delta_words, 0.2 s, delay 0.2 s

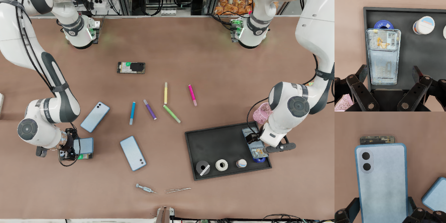R -452 993 174, 6 100 1, -9 0 100, 77. L 418 964 195, 0 99 -11, -98 -2 -17, 84. Camera 1063, -1 94 34, 100 1 0

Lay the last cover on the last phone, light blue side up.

R left 29 down 17 near 15 tipnear 1 cw 2 tipleft 3 close 27 L right 16 down 30 near 17 tipnear 1 cw 1 tipright 1 open 1
